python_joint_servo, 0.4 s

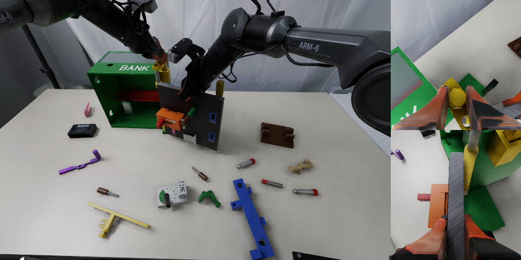R joints 28 116 -101 27 54 -47, 410 19 206, 26 54 -80, 90 -43 1, 16. L joints -7 114 -110 -30 55 43, 490 86 284, 50 -51 -70, -73 -68 -3, 18. Camera -14 -12 481, 72 0 -70, 0 -100 0
right.servo_j([0.485, 2.017, -1.762, 0.472, 0.948, -0.820])
right.gripper.move(0.016)
left.servo_j([-0.115, 1.989, -1.919, -0.523, 0.962, 0.756])
left.gripper.move(0.018)

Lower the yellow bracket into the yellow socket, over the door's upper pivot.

right.gripper.move(0.000)
left.servo_j([-0.118, 1.993, -1.919, -0.519, 0.959, 0.751])
left.gripper.move(0.000)
